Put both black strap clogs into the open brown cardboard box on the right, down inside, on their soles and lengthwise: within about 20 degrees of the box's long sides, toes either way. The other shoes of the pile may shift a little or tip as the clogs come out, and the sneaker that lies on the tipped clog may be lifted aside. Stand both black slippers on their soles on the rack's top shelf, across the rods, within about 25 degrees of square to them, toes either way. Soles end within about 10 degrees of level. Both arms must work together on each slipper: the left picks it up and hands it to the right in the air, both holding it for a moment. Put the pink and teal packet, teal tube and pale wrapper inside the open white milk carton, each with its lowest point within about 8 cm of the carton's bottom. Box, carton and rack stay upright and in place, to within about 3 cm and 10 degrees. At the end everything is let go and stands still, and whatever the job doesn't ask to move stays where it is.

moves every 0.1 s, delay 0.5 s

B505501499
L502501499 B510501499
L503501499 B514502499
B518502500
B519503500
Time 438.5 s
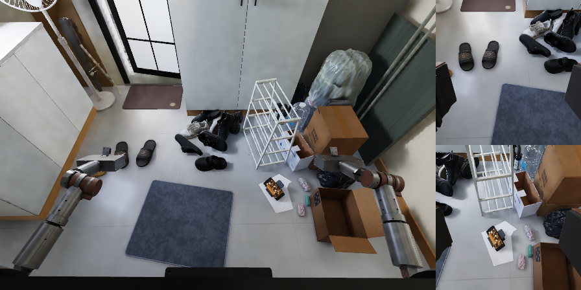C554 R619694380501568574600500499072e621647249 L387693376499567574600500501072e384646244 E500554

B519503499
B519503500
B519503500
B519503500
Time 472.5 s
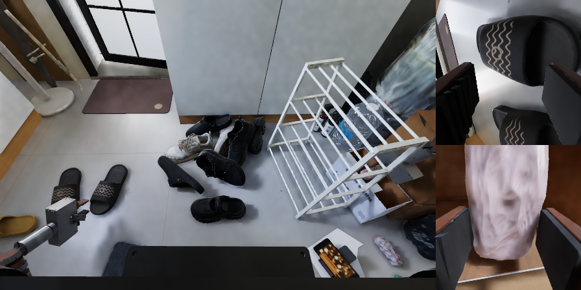C554 R665702355499598522467479592040e669616263 L358713324515565575488576437041e342624204 E500554

R497541504
R498532502
R497523502
R498512502
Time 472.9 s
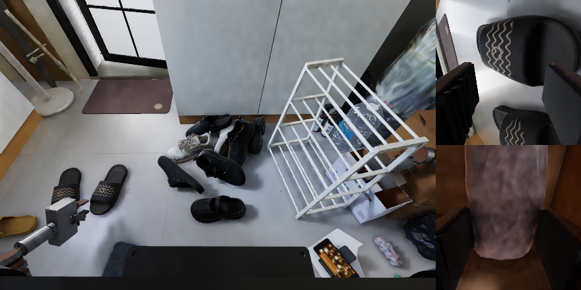C554 R665720357499598522467479592040e659623268 L358713324515565575488576437041e342624203 E500554

R499502502
hold
hold
hold
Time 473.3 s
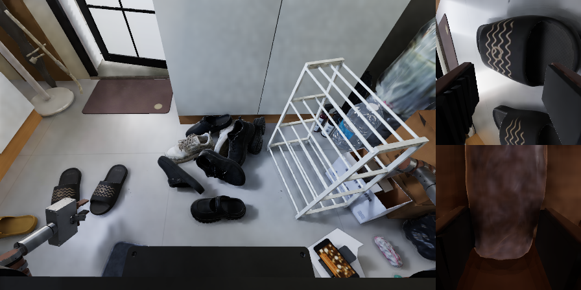C554 R665735358498598522468479592040e651627274 L358713324515565575488576437041e342624203 E500554

R500500500500499500533
R500500500500499500533
R500501499500500500522
hold
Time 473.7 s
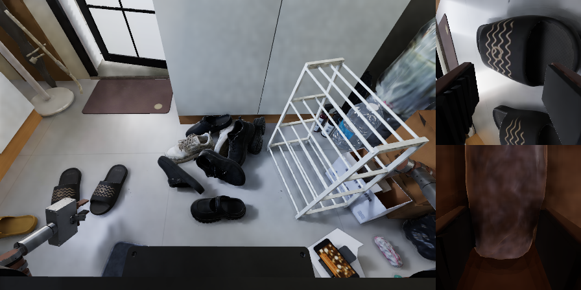C554 R665735359498598522467479592040e649628276 L358713324515565575488576437041e342624203 E500554

hold
hold
hold
hold
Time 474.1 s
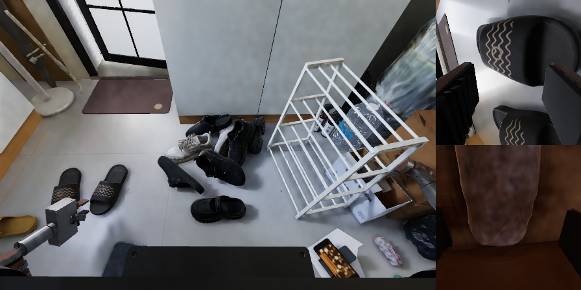C554 R665735359498598522467479592072e650628275 L358713324515565575488576437041e342624203 E500554

R500488500
R500476499
R503461496
R502450494
R503446493
R503445493
R503443491
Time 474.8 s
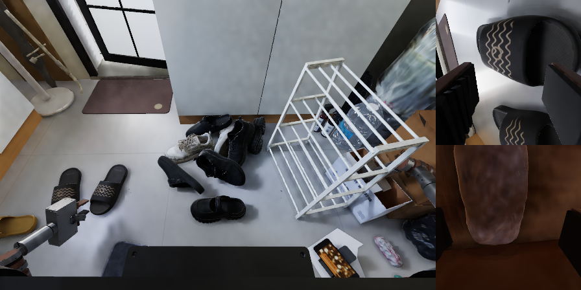C554 R664730359498597522467478592072e654626273 L358713324515565575488576437041e342624203 E500554

R503441489
R507451472500510502500
R511461458501520504500
R510481443501524505500
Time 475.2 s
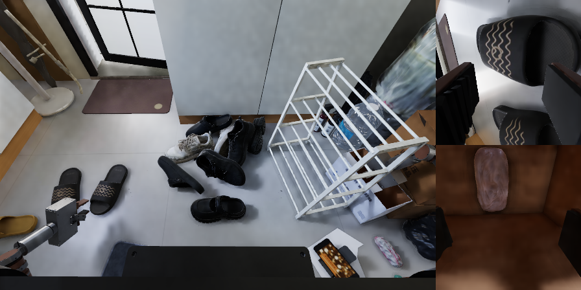C554 R664706356498597522467478592072e666619264 L358713324515565575488576437041e342624203 E500554

R507496435501528507500
R505508431501529509500
R503512434502528510500
R503519435501528512500
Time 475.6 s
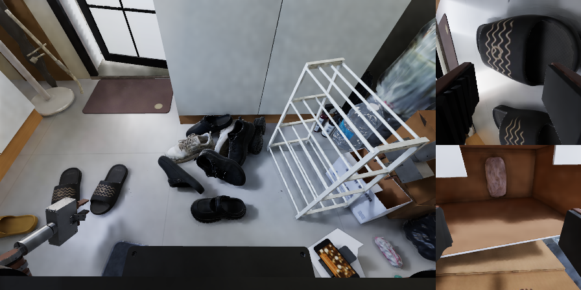C554 R665683346497597524484476596072e677611250 L358713324515565575488576437041e342624204 E500554

R503524437501528513500
R505530442501528514500
R506535447501528515500
R508544455500528516500
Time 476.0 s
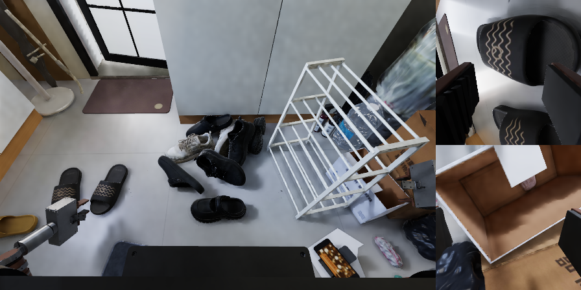C554 R667684319496596529528474592072e672614222 L358713324515564575488576437041e342624204 E500554

R510550463499527517500
R506552479499520513500e481515505
R503553492499513509500e488518517
R500541499499506505500
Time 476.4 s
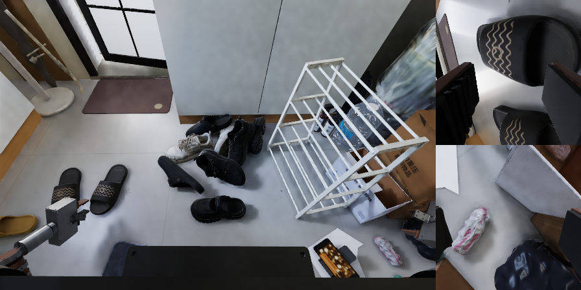C554 R669696295489593535569482571072e655621199 L358713324515564575488576437041e342624204 E500554

R497528505
R498514504
R499503501
hold
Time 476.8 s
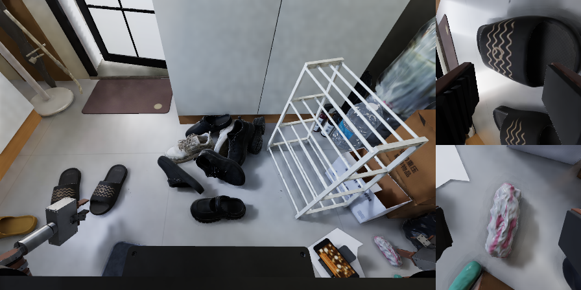C554 R673719283482591538589499545072e644626195 L358713324515564575488576437041e342624204 E500554

hold
hold
R502504497498504497500
R503509493496507495500
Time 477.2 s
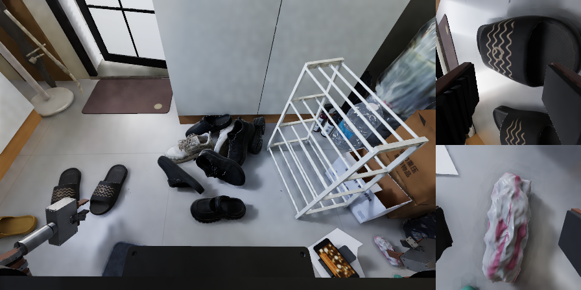C554 R671726285481591538590501544072e642630200 L358713324515564575488576437041e342624204 E500554

R502512490494509494500
R503514489492512493500
R502517490493511493500
R501518492494509494500
R494516497496507497500
R488513503498506499500
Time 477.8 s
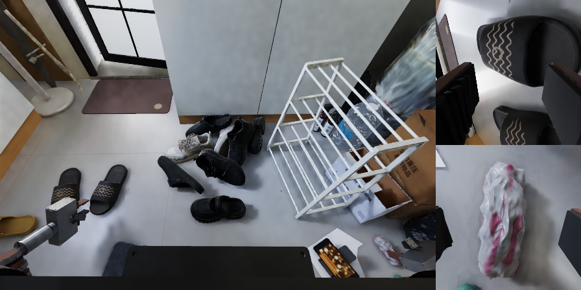C554 R674729282491594534594496535072e639632200 L358713324515564575488576437041e342624204 E500554

R484506505499509499500
R482501505500511498500
R483500504502511498500
R485499503503511499500
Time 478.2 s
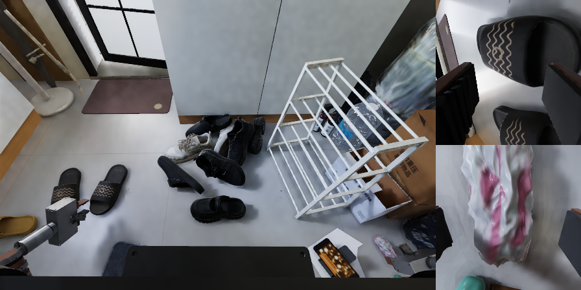C554 R674737278504597525597491521072e632635200 L358713324515564575488576437041e342624204 E500554

R488500501505511500500
R490500502507510500500
R493501501508508500500
R496501500510507500500
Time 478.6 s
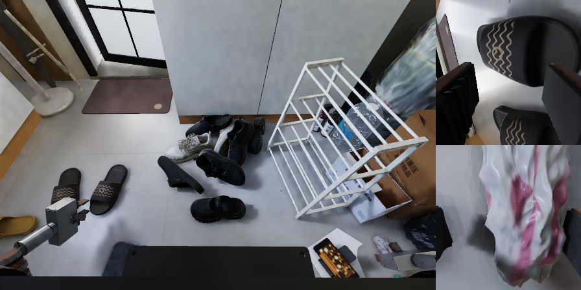C554 R667739279510597523599489506072e622638201 L358713324515564575488576437041e342624204 E500554

R497501499510507500500
R496501499510506501500
R497500499510506501500
R497501498510506500500
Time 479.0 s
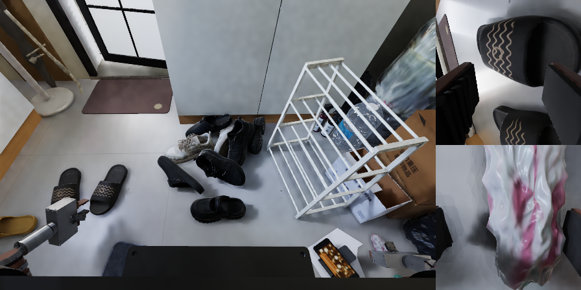C554 R663738282514593533599488490072e612639199 L358713324515564575488576437041e342624204 E500554

R497501499509505500500
R497501498507505501500
R498501499504503500500
Re505498497
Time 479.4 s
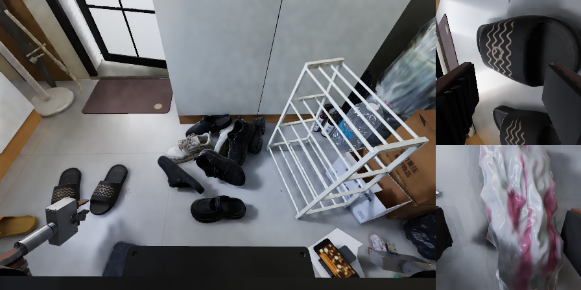C554 R662737283518587546597491479072e608637195 L358713324515564575488576437041e342624204 E500554

Re505498498
hold
hold
hold
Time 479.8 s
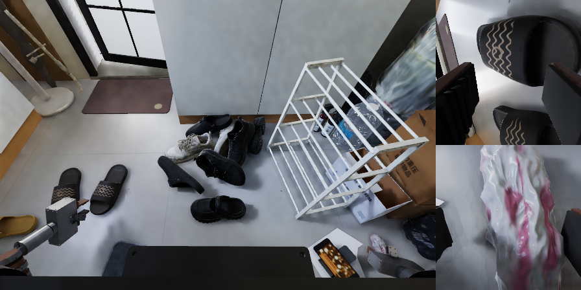C554 R661738282522581554596493471072e607635192 L358713324515564575488576437041e342624204 E500554

R500500500500500500460
R500500500500500500460
R500500500500500500460
R500501500500500500460
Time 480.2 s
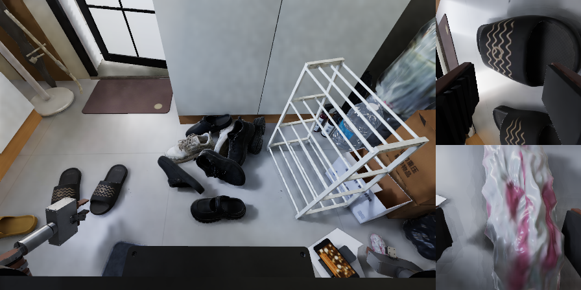C554 R661738282522581554596493471072e608634191 L358713324515564575488576437041e342624204 E500554

R500501500500500500460
R500500500500500500460
hold
hold
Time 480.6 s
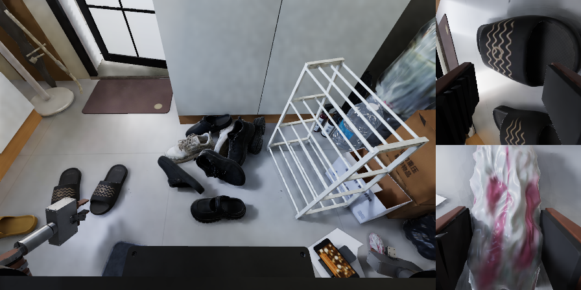C554 R661738282522581554596493471041e608634191 L358713324515564575488576437041e342624204 E500554

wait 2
R499489497
R498477494
R491468495494493499490
R483462499489485499490
R483465506487479498490
R482472511485475498490
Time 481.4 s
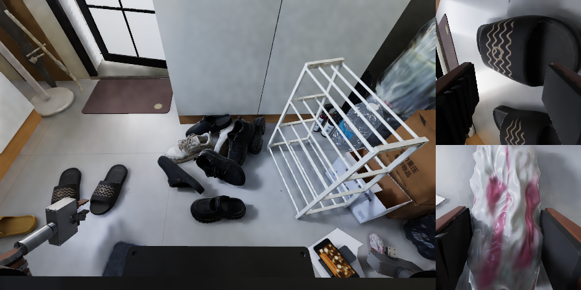C554 R660736282521581554596494472041e607634190 L358713324515564575488576437041e342624204 E500554

R487470514485474499490
R491465515486473500490
R498460517488472501490e577492525
R503457518489471502490e580487534
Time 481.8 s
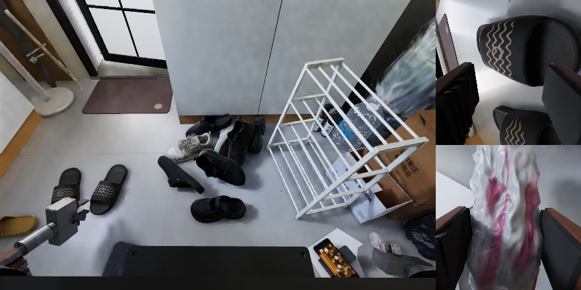C554 R653722281511589544599491493040e609631187 L358713324515564575488576437041e342624204 E500554

R511454523491470501490
R517451528494470501490
R522453534496470501490
R525455539497471500490
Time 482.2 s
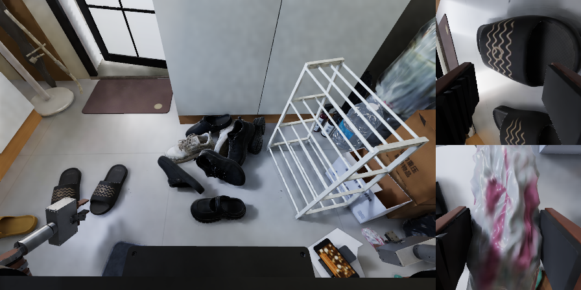C554 R648707286495597524593496536040e633630195 L358713324515564575488576437041e342624204 E500554

R526461545499471499490
R527467550501471498490
R524475555502472497490
R520483560504471496490
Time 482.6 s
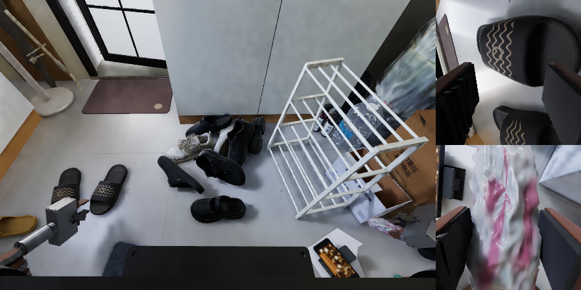C554 R654687297484598508567505574040e663621214 L358713324515564575488576437041e342624204 E500554

R513495561505471494490
R508505562505471492490
R500517559505472492490
R493523559506474492490
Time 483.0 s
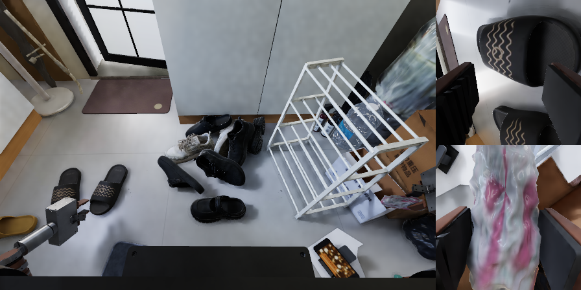C554 R665673317485599501528503596039e679609240 L358713324515564575488576437041e342624204 E500554

R487534540505484495490
R485542523503493498490
R490546507501497499490
R491544501
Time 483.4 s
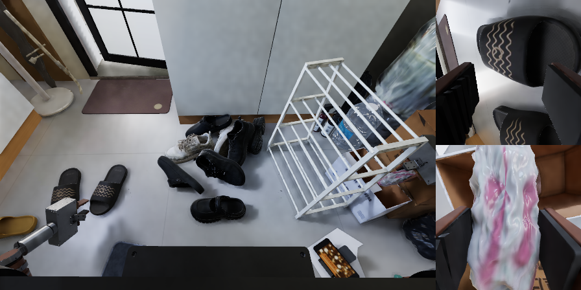C554 R669675340494600503488496599038e682600261 L358713324515565575488576437041e342624203 E500554

R496545495
R499545493
R499544495
R498544498
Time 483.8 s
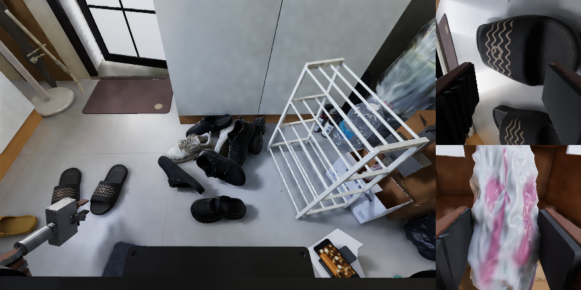C554 R665694355500600508466493594038e672609273 L358713324515565575488576437041e342624204 E500554

R497536500
R496527501
R497514501
R498503500
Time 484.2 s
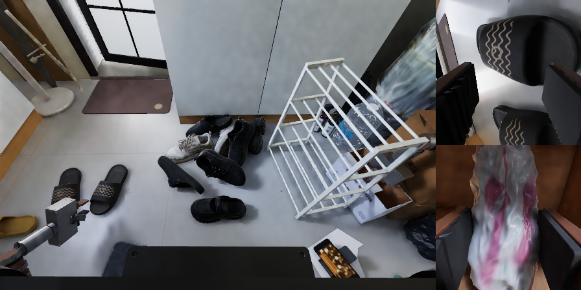C554 R666713353501600508467493594038e664617273 L358713324515565575488576437041e342624204 E500554

hold
hold
hold
R500501500500500500516
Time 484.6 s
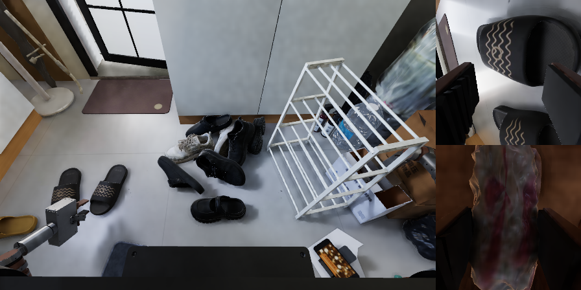C554 R664724354500600508466492594038e657622276 L358713324515565575488576437041e342624203 E500554

R500500500500500500516
R500500500500500500509
hold
hold
hold
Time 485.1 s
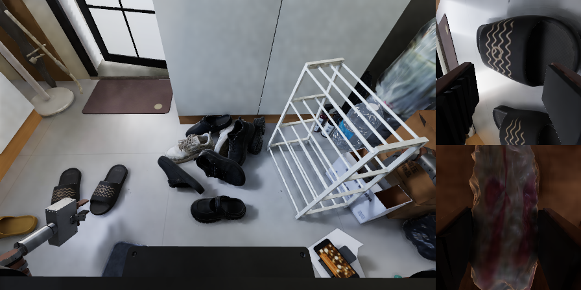C554 R664724354500600508467492594044e656622277 L358713324515565575488576437041e342624203 E500554

hold
hold
R500489499
R501477499
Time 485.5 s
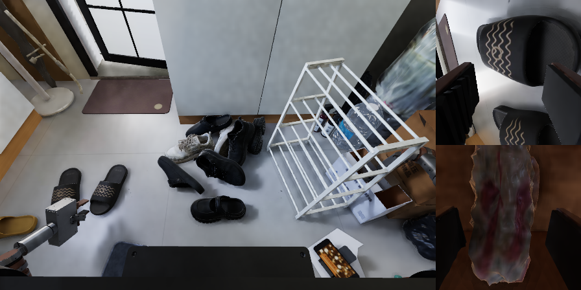C554 R664724354500600508467492594054e657622276 L358713324515565575488576437041e342624203 E500554

R502462500
R501450501
R501444503
R501441503
R502451483500500501500
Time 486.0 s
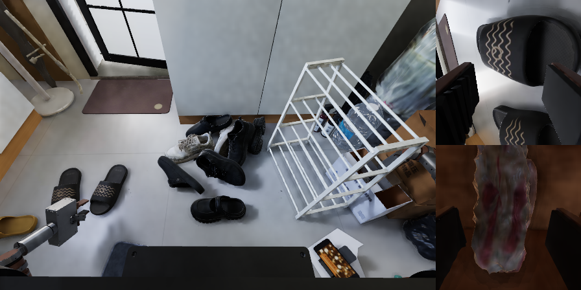C554 R664719354500600508466492594054e660620275 L358713324515565575488576437041e342624204 E500554

R503462463500502502500
R506480445498503502500
R506494436498503502500
R505501433498503502500e521481444
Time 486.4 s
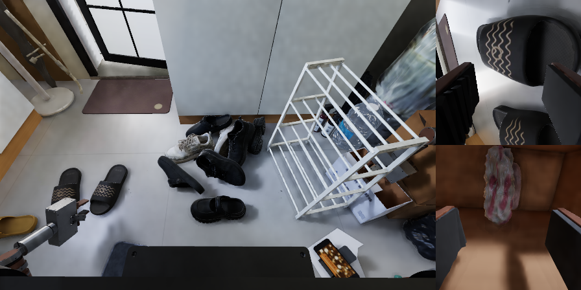C554 R664695354500600508466492594054e670612269 L358713324515565575488576437041e342624203 E500554

R504506429497503502500e510493439
R503508430497504501500
R501511432498505501500
R500516435498506500500
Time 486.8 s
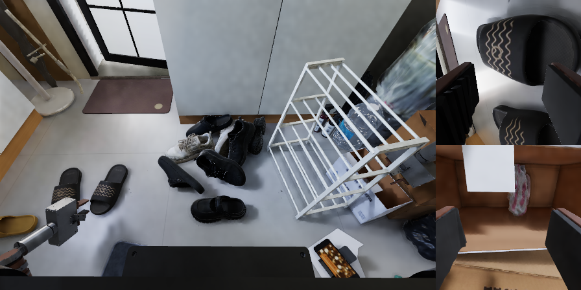C554 R664684334495600508471491595054e682602253 L358713324515564575488576437041e342624204 E500554

R498521436497506499500
R495525439498506498500e471513443
R494528441498507497500e464516444
R494532444498508495500
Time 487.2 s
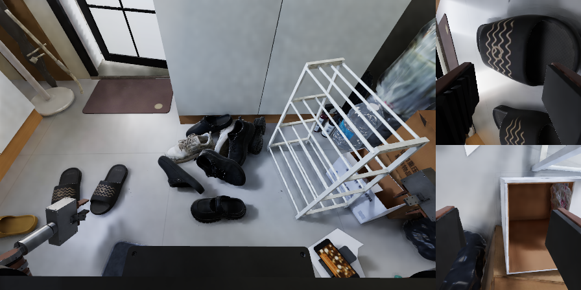C554 R664686306493600507477492597054e683601227 L358713324515564575488576437041e342624204 E500554

R495534445498508493500
R499532444498510491500e454511455
R504529443498513488500e446513455
R507531451499512489500
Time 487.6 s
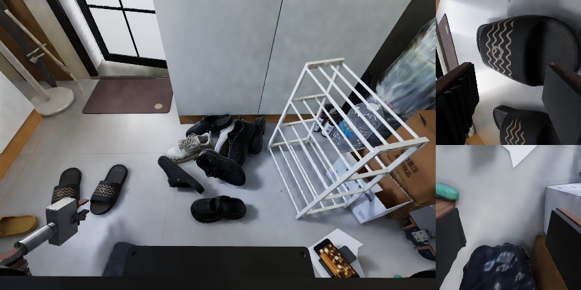C554 R663697281497600505486495599054e672605203 L358713324515564575488576437041e342624204 E500554

R510534457499508492500
R506529474499505496500
R501524488e482512499
R500513497e488509500
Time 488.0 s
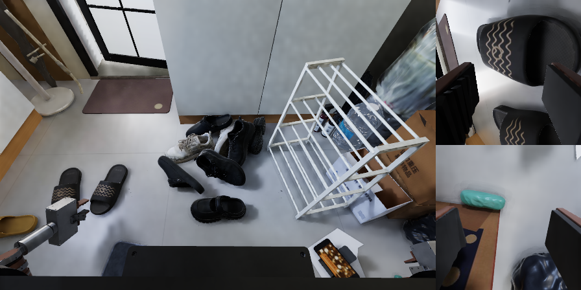C554 R664711256513599501501499600054e656609186 L358713324515564575488576437041e342624204 E500554

R499503500
hold
hold
hold
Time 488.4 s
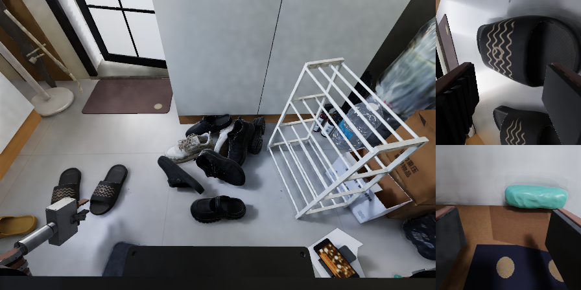C554 R667723244521598498508500600054e644612178 L358713324515564575488576437041e342624204 E500554

R501506490
R501511479
R501517470
R502522466
R501526478
R501528493e489515508
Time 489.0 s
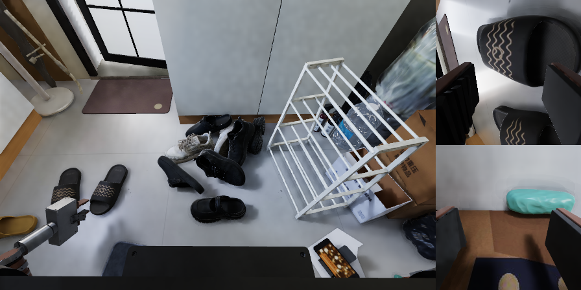C554 R667725244521598500509499600054e641613178 L358713324515564575488576437041e342624204 E500554

R500519512e492519513
R501509524
R502504529
R503501530
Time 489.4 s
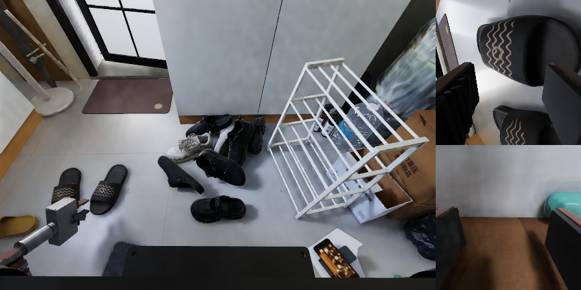C554 R668734230521598498509500600054e638613176 L358713324515564575488576437041e342624204 E500554

R503500531
R503500531
R501494526
R500488521
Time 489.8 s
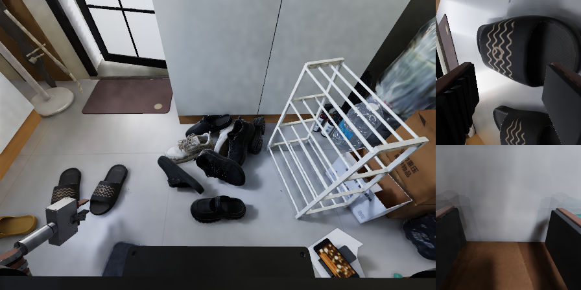C554 R668740238521598498509501600054e637619182 L358713324515564575488576437041e342624204 E500554

R496478518500508500500
R492470517500516499500
R495478522500523499500
R498487525500529499500
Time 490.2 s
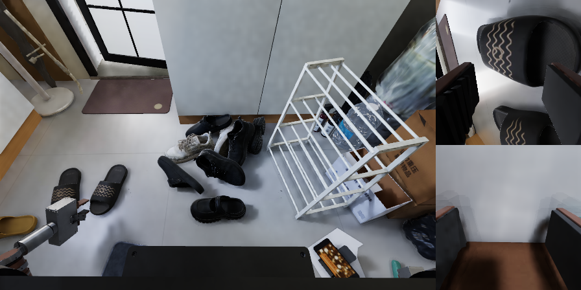C554 R669739250520598498509500600054e639624188 L358713324515564575488576437041e342624204 E500554

R501490526500530499500
R504491522500529499500e493519533
R506490519501530499500e496516531
R506490517500530499500
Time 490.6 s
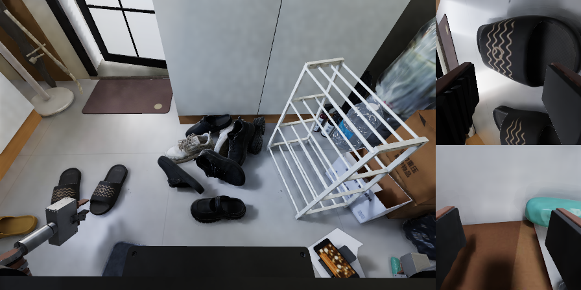C554 R667730256521598493526501596053e637627192 L358713324515564575488576437041e342624204 E500554

R505491516500530499500
R504492516500529500500
R504493515500529500500
R504493514500530499500
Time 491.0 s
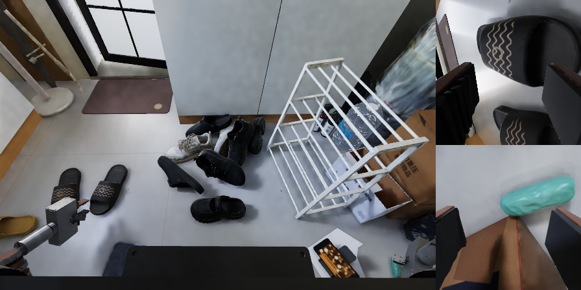C554 R669724265516597482571501570053e632638207 L358713324515564575488576437041e342624204 E500554

R502506510500526499500
R502520508500521500500e500503520
R500524503500511501500e504500509
R501523499
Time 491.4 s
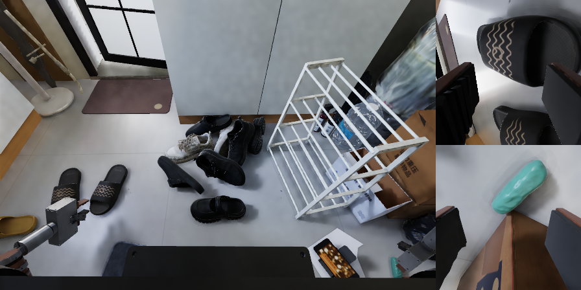C554 R671721271507597476595501530053e630643221 L358713324515564575488576437041e342624204 E500554

R500513498
R499502499
hold
hold
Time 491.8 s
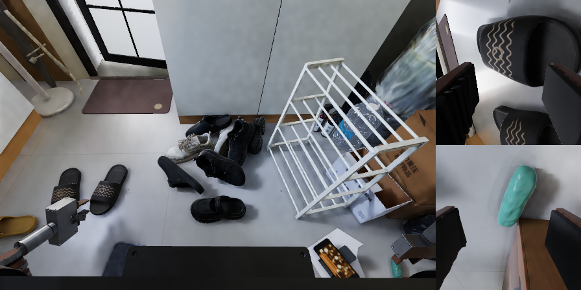C554 R672727274500597474600500499053e628645229 L358713324515564575488576437041e342624204 E500554

hold
R501506495501502500500 L500509506505499500500
R503512490502504499500 L501519512510499499500
R503516488502505500500 L501527520513497497500
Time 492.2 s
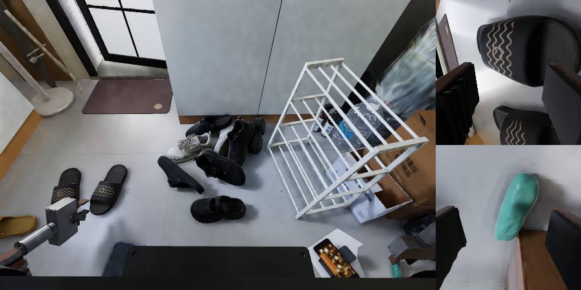C554 R672730274499597475600500499053e628645230 L358713324515564575488576437041e348627204 E500554

R502519487502505500500 L501531525516497496500
R501516491e505498494 L503523527513497496500
R499513495e509497497 L502515527509497497500
R501506498 L502510523506499499500
L502508521504500499500
L502504512503500499500
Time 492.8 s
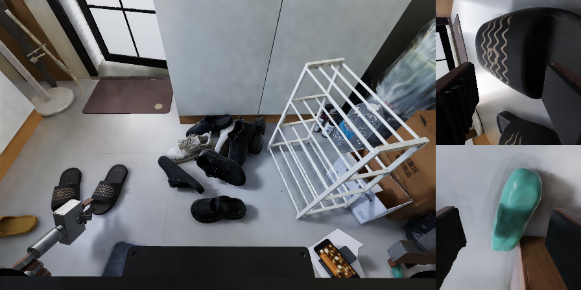C554 R673737270499598478600500493053e627645228 L360724331516548586490588453041e370639212 E500554

L500501504
hold
hold
hold
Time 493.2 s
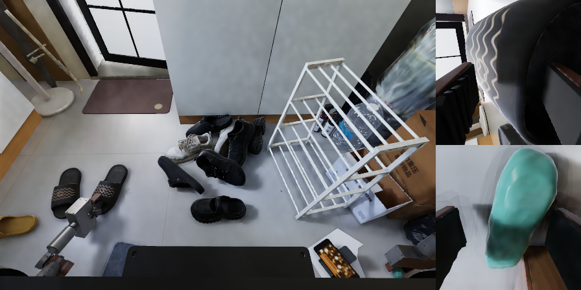C554 R673740268498598478600500492053e628645227 L361729341516539591493592462041e379645227 E500554

R500500500500500500460 L500500500500500500460
R500500500500500500460 L500500500500500500460
R500500500500500500468 L500500500500500500474
R500500500500500500472 L500501499500500500477
